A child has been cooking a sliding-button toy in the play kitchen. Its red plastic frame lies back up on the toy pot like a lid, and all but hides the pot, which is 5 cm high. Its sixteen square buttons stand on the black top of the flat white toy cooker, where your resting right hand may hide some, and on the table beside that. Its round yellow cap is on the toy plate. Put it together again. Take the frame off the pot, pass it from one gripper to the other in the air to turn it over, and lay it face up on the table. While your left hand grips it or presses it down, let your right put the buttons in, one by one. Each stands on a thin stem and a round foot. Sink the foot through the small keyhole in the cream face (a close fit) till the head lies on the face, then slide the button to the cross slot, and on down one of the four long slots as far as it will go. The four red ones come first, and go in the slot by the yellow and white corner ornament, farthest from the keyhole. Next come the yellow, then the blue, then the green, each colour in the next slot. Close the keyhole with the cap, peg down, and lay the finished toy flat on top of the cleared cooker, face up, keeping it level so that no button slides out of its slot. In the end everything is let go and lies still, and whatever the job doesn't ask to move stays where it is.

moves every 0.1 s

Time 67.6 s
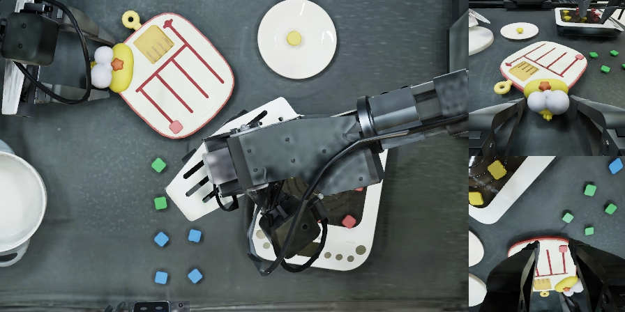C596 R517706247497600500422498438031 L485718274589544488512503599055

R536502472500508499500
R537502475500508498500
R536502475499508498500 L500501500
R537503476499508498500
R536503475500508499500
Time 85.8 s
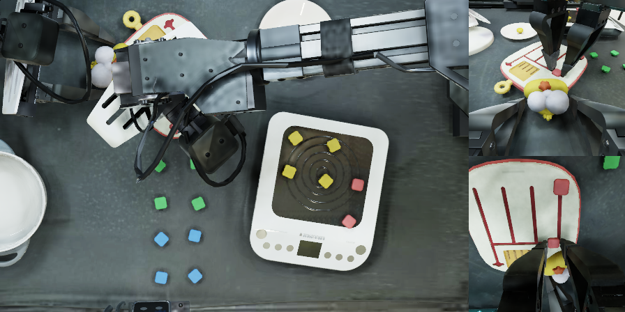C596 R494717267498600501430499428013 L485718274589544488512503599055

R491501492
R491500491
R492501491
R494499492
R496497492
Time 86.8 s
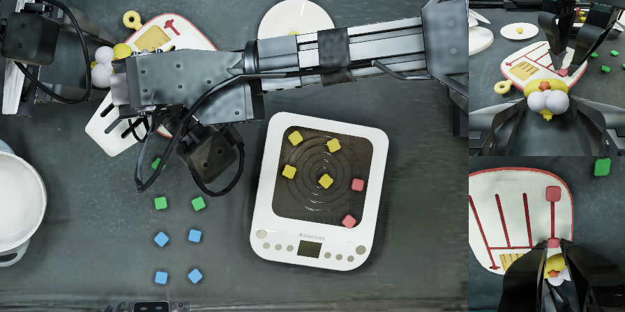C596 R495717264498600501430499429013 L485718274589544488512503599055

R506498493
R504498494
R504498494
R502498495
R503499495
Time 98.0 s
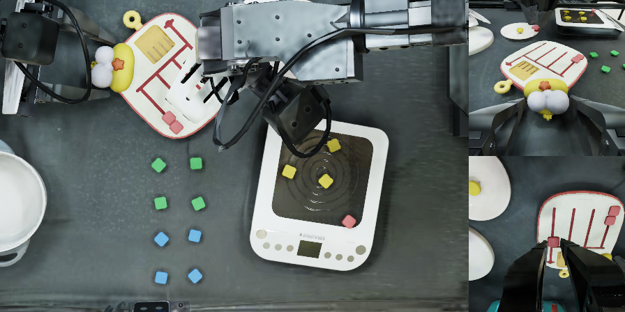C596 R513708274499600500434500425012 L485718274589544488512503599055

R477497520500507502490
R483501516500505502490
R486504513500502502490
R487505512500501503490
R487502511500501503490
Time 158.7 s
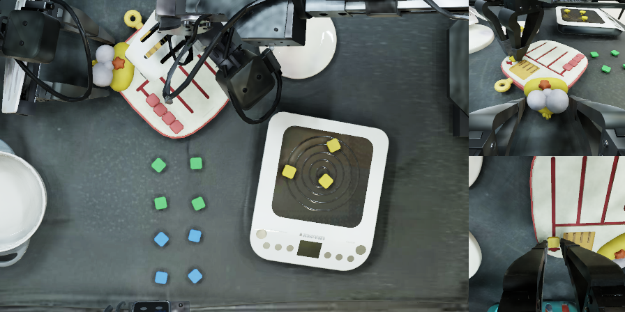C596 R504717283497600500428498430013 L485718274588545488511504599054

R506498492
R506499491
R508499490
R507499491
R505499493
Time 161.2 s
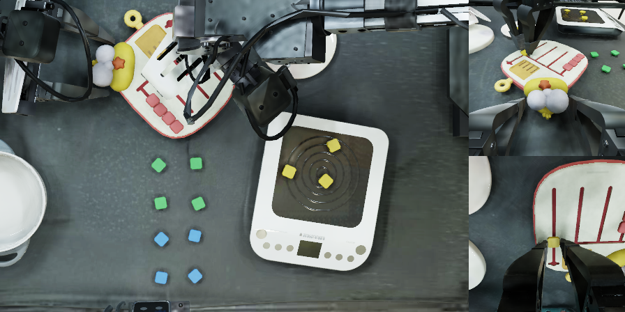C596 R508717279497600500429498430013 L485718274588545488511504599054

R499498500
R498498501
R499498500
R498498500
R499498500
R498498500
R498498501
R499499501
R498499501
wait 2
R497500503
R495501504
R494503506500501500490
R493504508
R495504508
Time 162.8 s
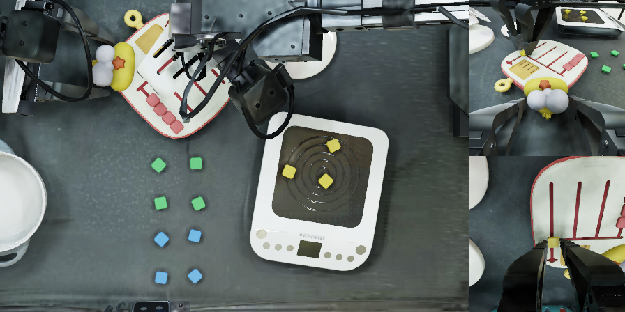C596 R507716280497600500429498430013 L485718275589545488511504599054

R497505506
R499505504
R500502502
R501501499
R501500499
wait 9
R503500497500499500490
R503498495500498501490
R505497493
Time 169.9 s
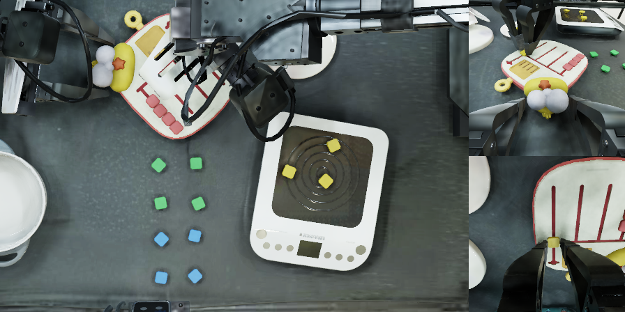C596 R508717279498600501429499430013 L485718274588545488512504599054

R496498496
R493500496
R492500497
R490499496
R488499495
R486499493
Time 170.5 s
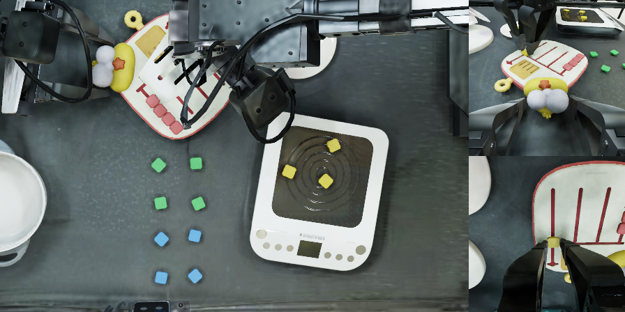C596 R508717279500600501429500429013 L485718274588545488512504599054

R484498491
R484499490500500503490
R500500500500500500490
R500500500
hold
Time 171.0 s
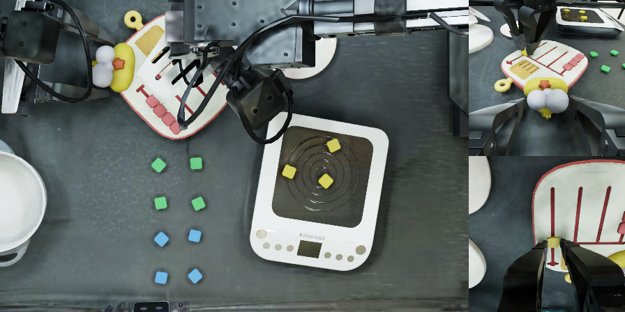C596 R508717279501600501429501430013 L485718274588545488512504599054

hold
hold
hold
R499498502500501502490
R500497504499502503490
R500497505499501504490
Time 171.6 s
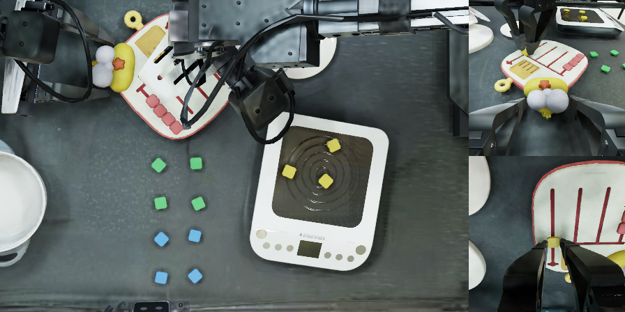C596 R508717278499600500429500430013 L485718274588545488512504599054

R499497505500501503490
R498496505
R497497503
R496498502
R496498502
R496498502
R497498502
R497498502
R497499502
R497499502
R497498502
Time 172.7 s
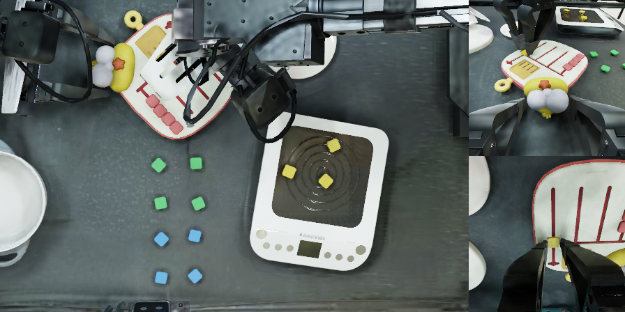C596 R508717279497600500428498430013 L485718274588545488512504599054

R498498501
R497498501
R498499501
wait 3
R499500501
R499500502
R499499503
hold
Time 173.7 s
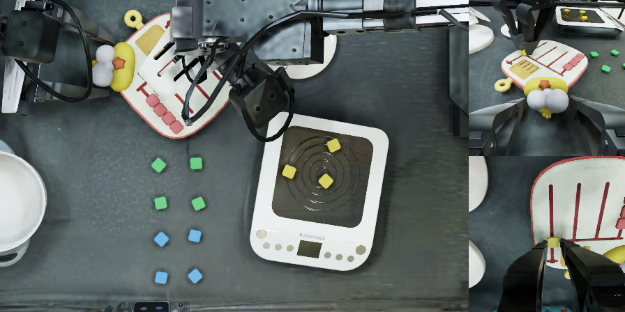C596 R507716279497600501428498431013 L485718274589545488512504599054

hold
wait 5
R500502498500499499490
R500505496
R500507493500498497490
R501507491500498497490
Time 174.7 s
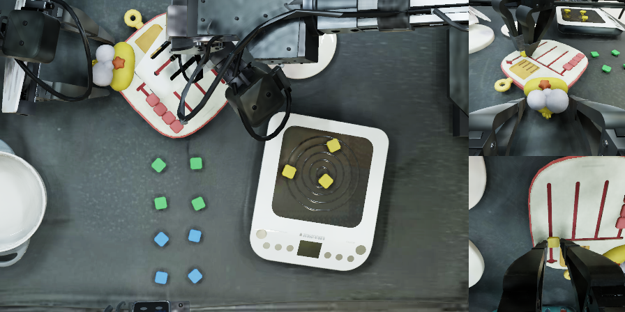C596 R507717279498600501428499431013 L485718275588545488511504599054

R499505491
R497505491
R496504489
R495504489
R497504490
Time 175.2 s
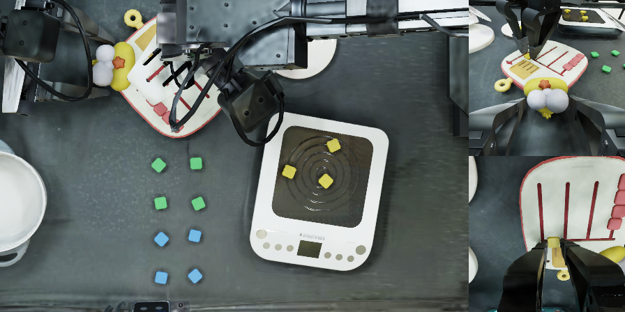C596 R505717278499600501429500430013 L485718275588545488511504599054

R497504491
R496504490
R496504490
R496504490
R496504490
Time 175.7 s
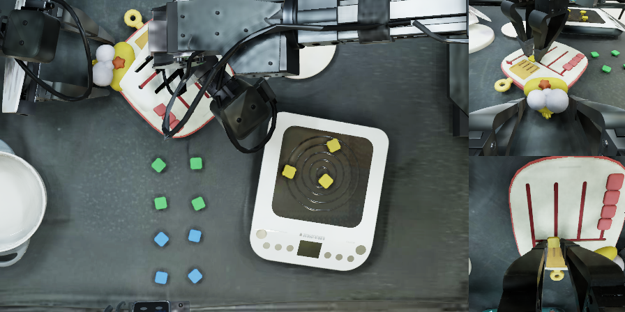C596 R503717276499600500429500430013 L485718275588545488511504599054

R496504491
R496504490
R495504490
R497505491
R498505491
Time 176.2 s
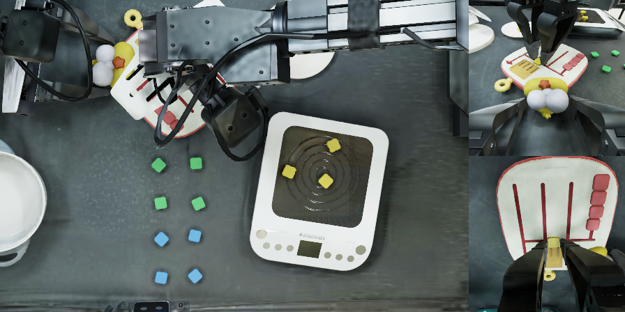C596 R501717274499600500429500430013 L485718275588545488511504599054

R497505491
R500500500
R500500500500500500490
hold
hold
R501501499500500500514
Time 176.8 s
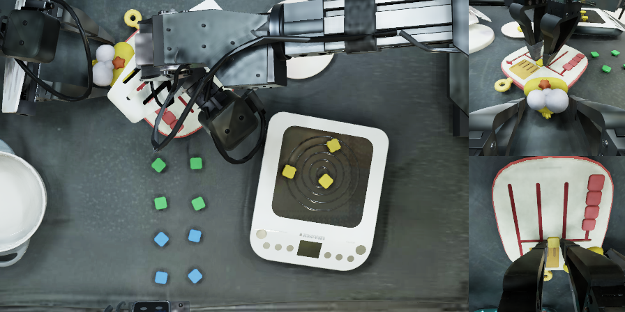C596 R500717273499600500429500430013 L485718275588545488511504599054

R501501499500500500506
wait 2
R502501499
R502501499
R502501499
R501496499
R502493499
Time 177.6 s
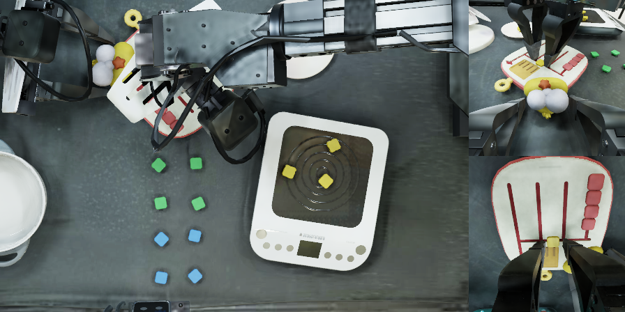C596 R500717273499600500429500430018 L485718275589545488511504599054

R501489500
R499484500
R499485497
R500488495500500504500
R500491494500500504500
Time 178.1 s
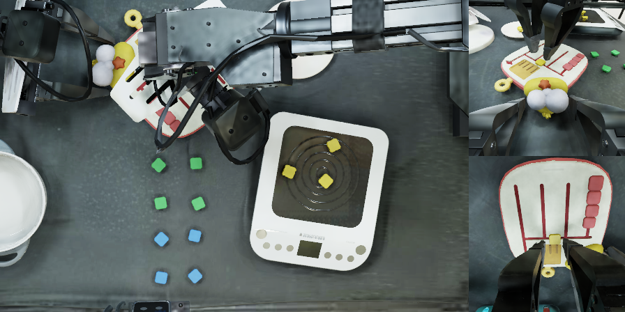C596 R501714273499600501428500430018 L485718275589545488511504599054

R501493495500500503500
R501495496
R500495497
R500495497
R500496497
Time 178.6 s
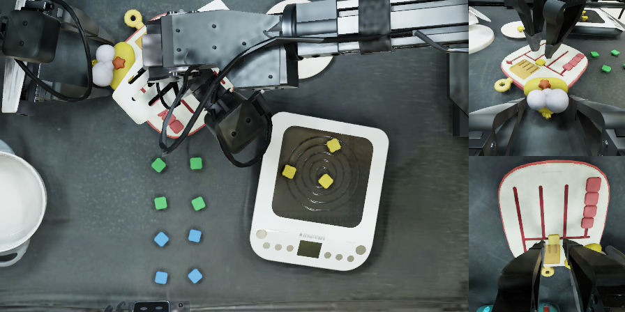C596 R501714272498600501428499431018 L485718275588545488511504599054

R500496497
R500496498
R500498499
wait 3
R499503501
R499506502
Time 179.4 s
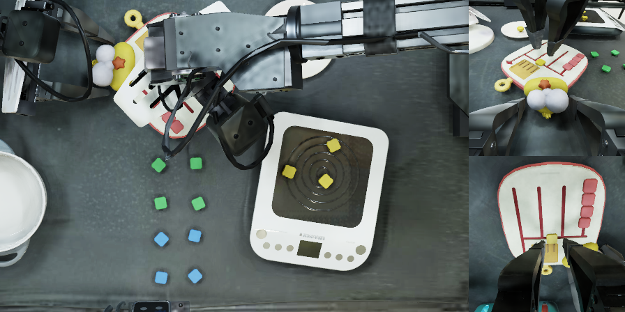C596 R501713272497600501428498430018 L485718275588545488511504599054

R498508502
R499509503
R499511503
R499513504
R499513504
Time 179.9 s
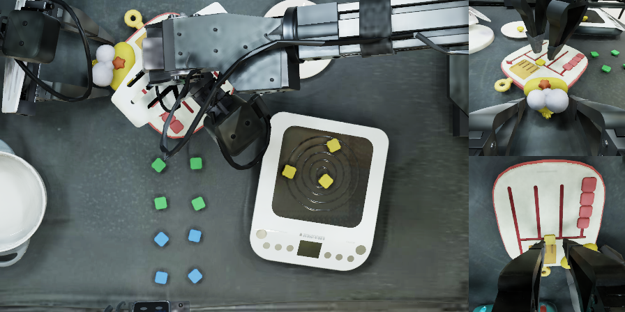C596 R500714272496600500428497430018 L485718275588545488511504599054

R500510504
R500508504
R500507504
R500507504
R500507504
R500506504
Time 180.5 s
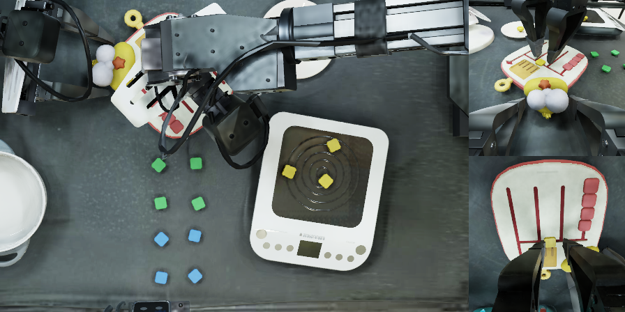C596 R500716272496600500429498430018 L485718275588545488511504599054

R500504504
R499502503
R498501501
hold
hold
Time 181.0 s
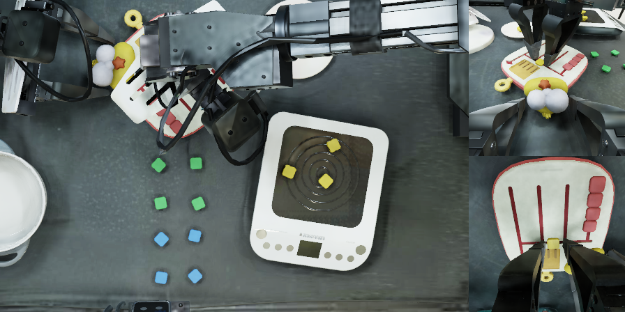C596 R501717273497600501428498430018 L485718275588545488511504599054

R499498500
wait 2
R500499500500500500482
R500499500500500500482
R499499500500500500488
R499499500500500500488
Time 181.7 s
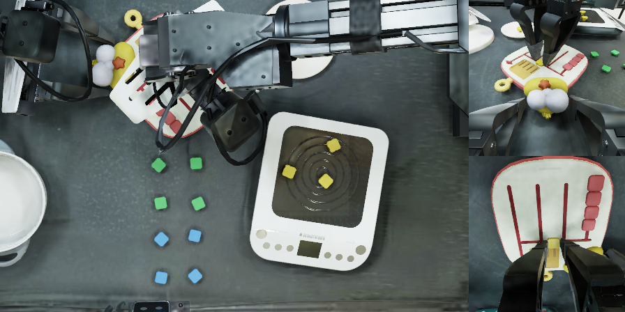C596 R500717273497600501428498430013 L485718275588545488511504599054

R500500500500500500488
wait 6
R500500497
R498499494500499500490
R498499491500498500490
R496499490
R497500490
R496499490
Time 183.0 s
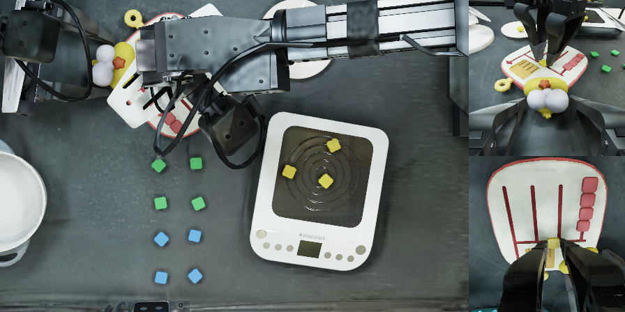C596 R499716272497600501429498429013 L485718274589545488511504599054

R496500490
R497501494
R498500499501501500490
hold
hold
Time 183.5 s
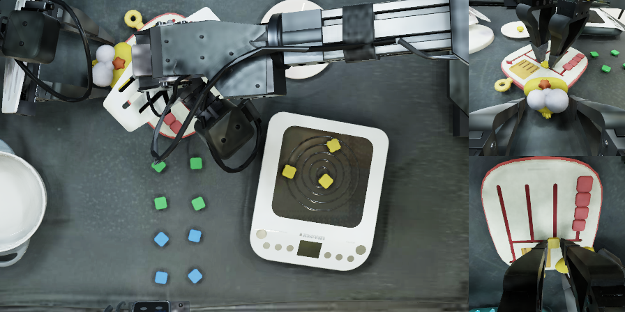C596 R498716271497600501429498430013 L485718274588545488512504599054

R500500498
R499500498
R499500498
hold
hold
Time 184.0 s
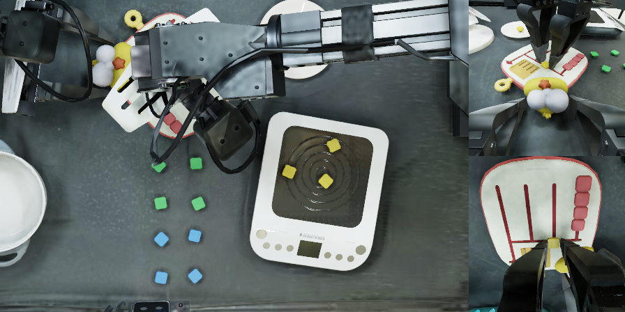C596 R498716271497600501429499430012 L485718274588545488512504599054

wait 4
R502498498
R504496497
R506496497
R507496495
R508496494
R508497494
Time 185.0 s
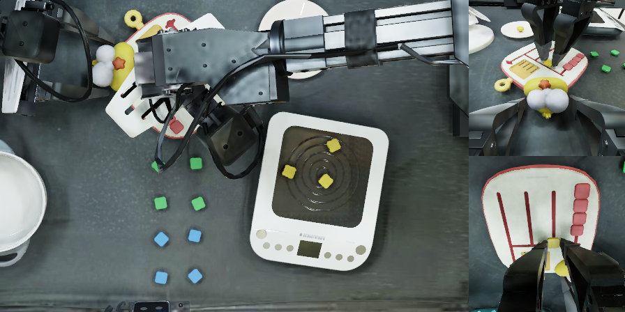C596 R500716269497600502429499430012 L485718274588545488512504599054

R509497494
R508497495
R508497495
R508496495
R508496495
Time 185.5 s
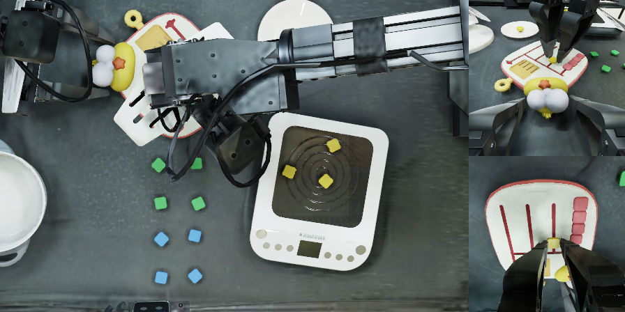C596 R502716267497600502429499430012 L485718274588545488512504599054

R508497494
R509497494
R508497495
R508497495
R508497495
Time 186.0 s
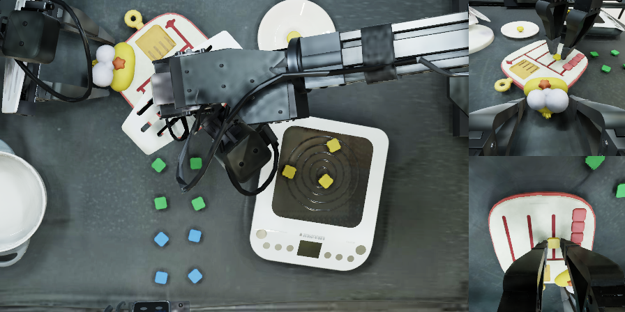C596 R504716265497600502429499430013 L485718274588545488512504599054

R508497495
R508497494
R508497494
R508497495
R508498494
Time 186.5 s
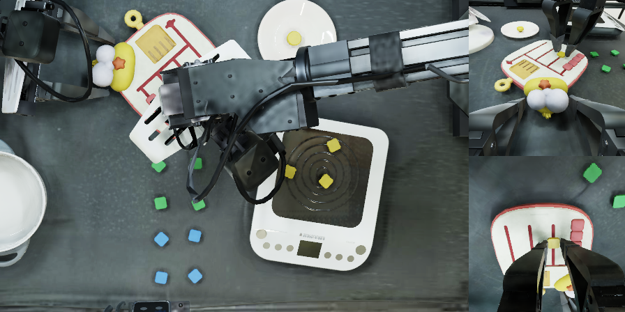C596 R506717263497600502429499430013 L485718274589545488512504599054

R509498495
R508497495
R509497494
R509498494
R508498495
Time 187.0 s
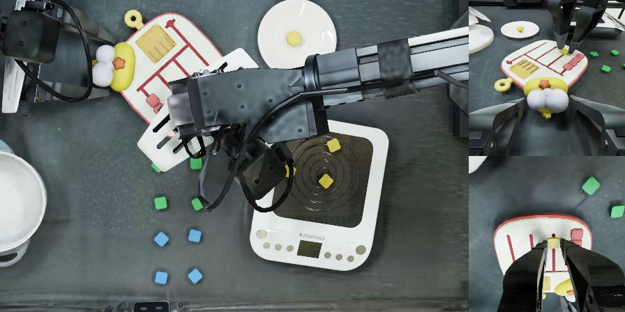C596 R508717261497600502429499430013 L485718274589545488512504599054

R509498495
R509498494
R508498495
R508497495
R508498496
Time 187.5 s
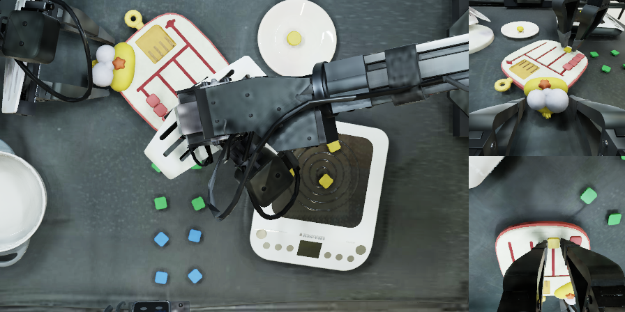C596 R509717259496600502428499430013 L485718274589545488512504599054

R505500496
R503502496
R504503496
R504502497
R504502497
R504502497
R504503497
R504502497
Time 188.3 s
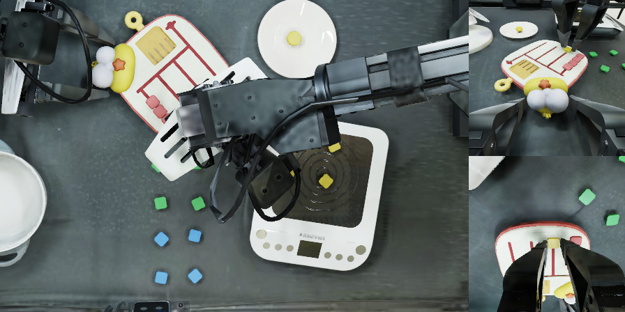C596 R509717258495600502429498430013 L485718274588545487512504599054

R504502498
R503501498
R503500498
R503500498499499499514
R502500498499499499507
R502500498
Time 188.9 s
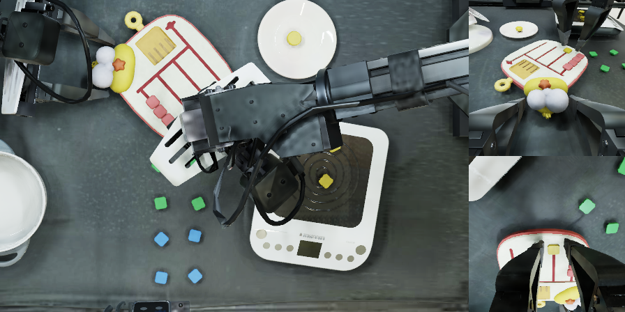C596 R511717256497600501429499429020 L485718274588545487512504599054

R497499504
R497499506
R497499506
R497499505
R499485502501501501512
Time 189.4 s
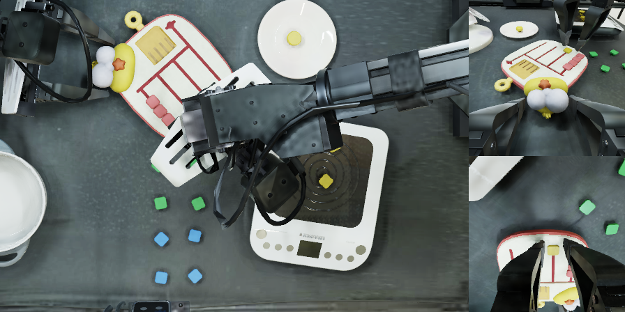C596 R511717257498600501430499429021 L485718274588545488512504599054

R503473500501501501512
R513466491500496501507
R521466483499491501500
R531478477499486500500
R536490473499483499500
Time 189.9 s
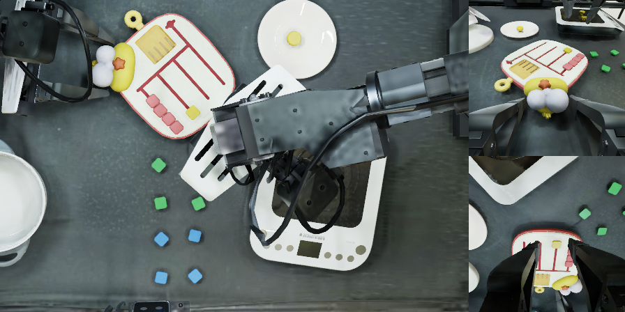C596 R519707253498600501437499422030 L485718274588545488512504599054

R530498479500486499500
R530499480500486499500
R530499481500486499500
R528499481499486499500
R524503483499489499500
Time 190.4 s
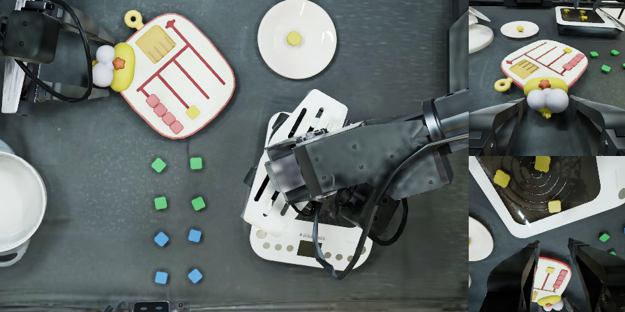C596 R532706246499600500455500411030 L485718274588545488512504599054

R519507487500493499500
R515508490500495499500
R513507491500495499500
R511506493500496500500
R509505494500497500500
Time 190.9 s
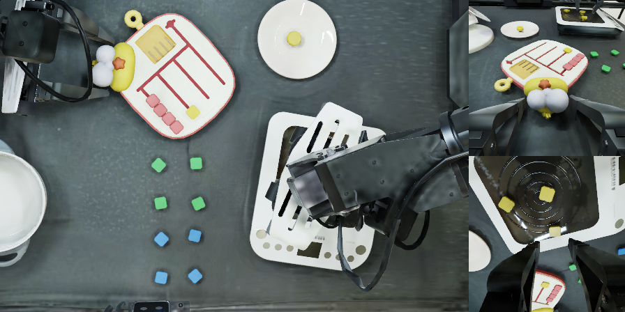C596 R537709243500600500461500408030 L485718274588545488512504599054

R506506495
R503507497
R503509497
R503510498
R503508498
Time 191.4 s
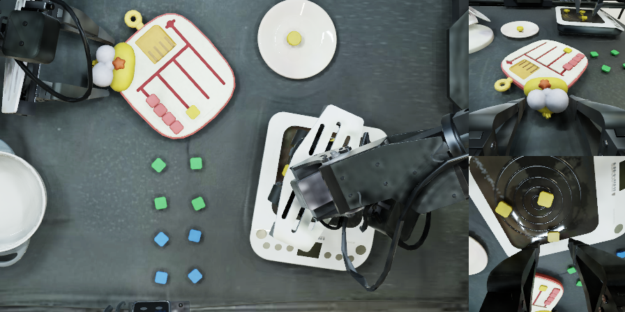C596 R537710242499600500462499408030 L485718274588545488512504599054

R503507498
R504506499
R504505499
R504505499
R504505499
R503504499
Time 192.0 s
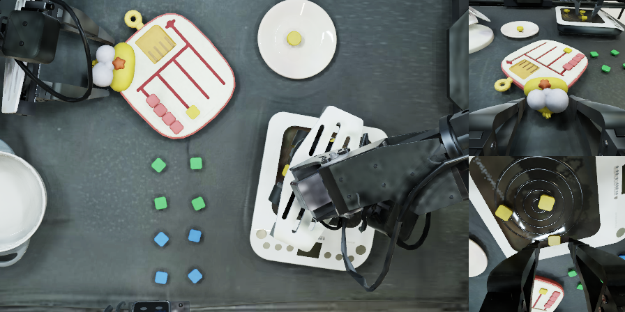C596 R538711242500600500462500407030 L485718274588545488512504599054

R501502499
hold
hold
hold
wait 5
R500500499500500500470
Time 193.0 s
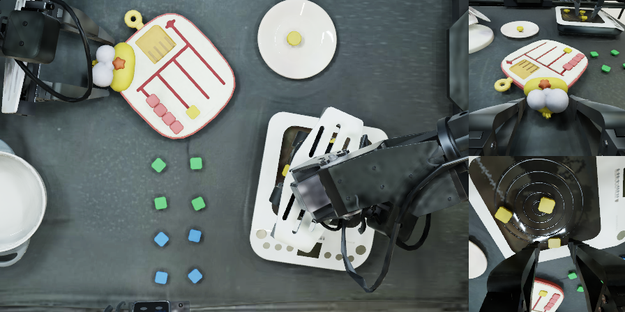C596 R538712242500600500462500407024 L485718274588545488512504599054

R500500499500500500470
R500499500500500500483
R500500500500500500488
R499499500500500500488
R500500500500500500488
R500495500
R500490500
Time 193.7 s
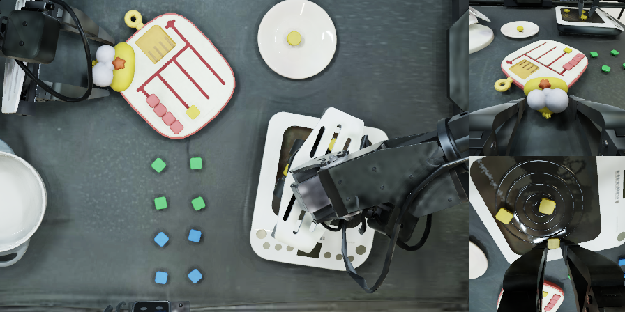C596 R539712242501600501462501407013 L485718274588545488512504599054

R491481510500503500490
R481474520499505502490
R474479530499509502490
R472487535499511502490
R472493533500511502490
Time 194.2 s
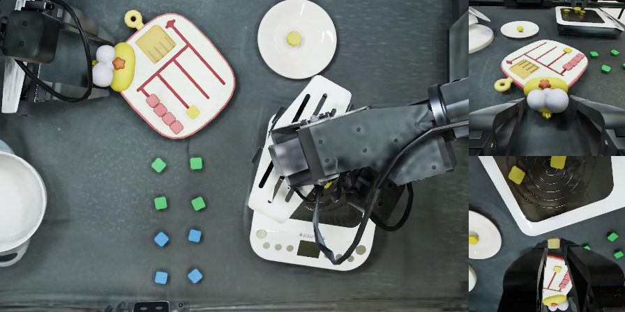C596 R531705251500600500453500412013 L485718274588545488512504599054

R472497534500511502490
R473498535500511502490
R473499535500512501490
R473498535500512501490
R473498535500512501490
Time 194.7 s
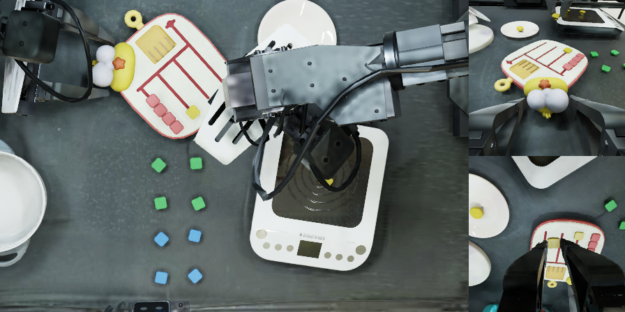C596 R519706265499600501438500421013 L485718274588545488512504599054

R473498535500512502490
R474502533500510502490
R478506529500508501490
R481507525501506501490
R487503515500503502490
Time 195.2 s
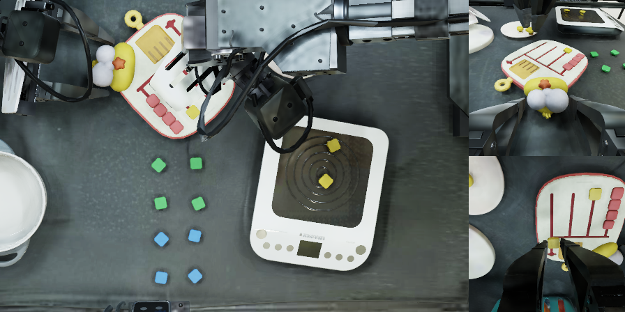C596 R511708277499600501429500429013 L485718274588545488512504599054

R489504511
R491507510
R490507510
R492506510
R494503507
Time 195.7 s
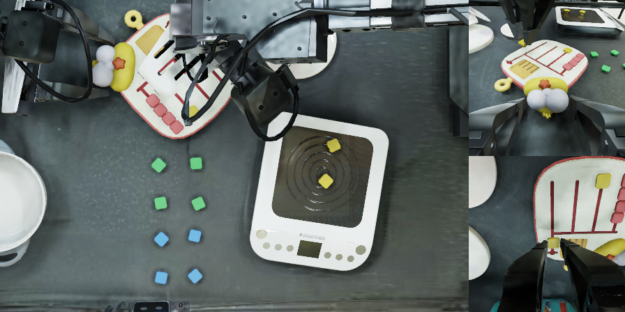C596 R508712279498600501429500430013 L485718274588545488512504599054

R494501507
R493501507
R493502508
R492502509
R494500508
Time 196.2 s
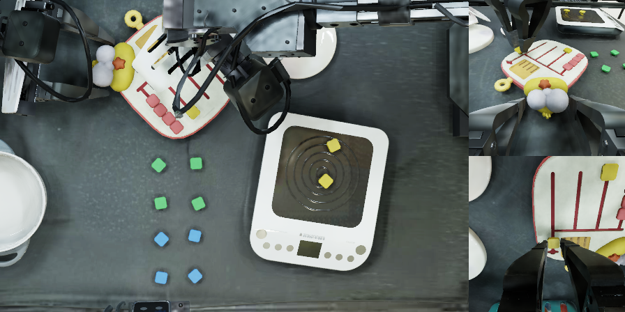C596 R506714281498600501429500430013 L485718274588545488512504599054

R495498505
R496497504
R497496503
R497496503
R497496503
R497496503
R498497502
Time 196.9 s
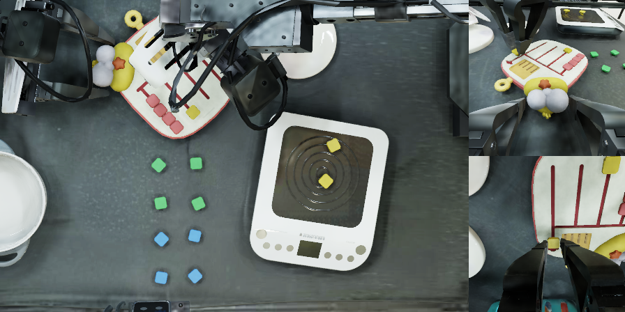C596 R505714282498600501429499430013 L485718274588545488512504599054

R499498501
R499498500
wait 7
R498500502
R497501505
R496501505
R496503506
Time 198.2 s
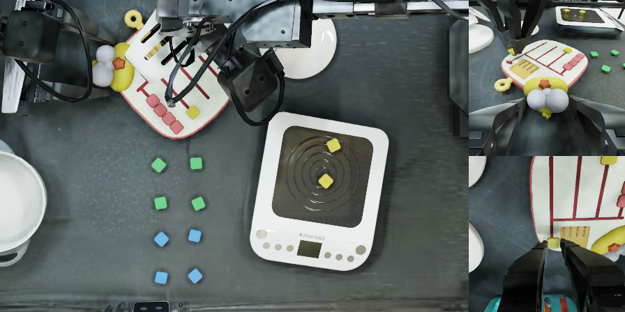C596 R504713283496600501429498430013 L485718274588545488512504599054

R497506507
R498506506
R499508505
R500507503
R501507502
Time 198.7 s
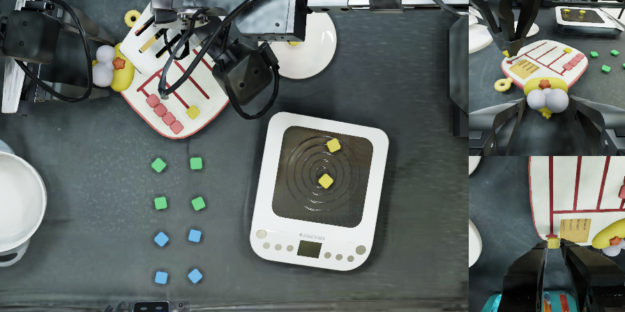C596 R502713285495600501429497430013 L485718274588545488512504599054

R502507501
R502507501
R502507501
R501505501
R500502501
hold
